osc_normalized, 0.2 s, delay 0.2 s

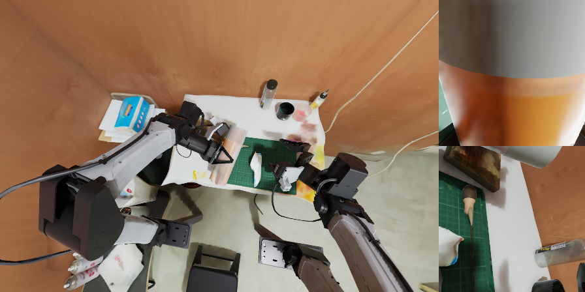R 311 -148 138, 60 71 -37, 65 -16 75, 97. L 284 24 132, -13 -82 -56, -49 -44 75, 62. Camera 133 -13 643, 34 12 -93, 15 -99 -7

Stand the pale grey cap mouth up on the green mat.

[-0.018, 0.115, -0.007, -0.033, -0.305, 0.200, -0.99, 0.006, 0.006, 0.001, 0.022, 0.057, 0.006, 0.56]
